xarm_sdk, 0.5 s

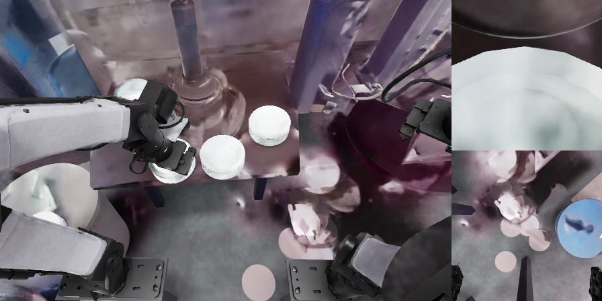R 195 -381 187, 28 -22 -93, -61 -79 0, 94. L 263 141 31, 27 -9 -96, -31 -95 0, 93. Camera -82 -9 561, 58 2 -81, 2 -100 -2
right.set_servo_cartesian([195.5, -380.8, 186.8, -180.0, -20.9, -37.7])
right.set_gripper_position(847)
left.set_servo_cartesian([262.8, 140.8, 31.0, -179.9, -16.6, -18.2])
left.set_gripper_position(843)

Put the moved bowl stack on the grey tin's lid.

right.set_servo_cartesian([195.7, -380.5, 186.6, -179.9, -20.9, -37.6])
right.set_gripper_position(850)
left.set_servo_cartesian([271.8, 137.4, 56.3, -179.8, -18.9, -18.3])
left.set_gripper_position(659)
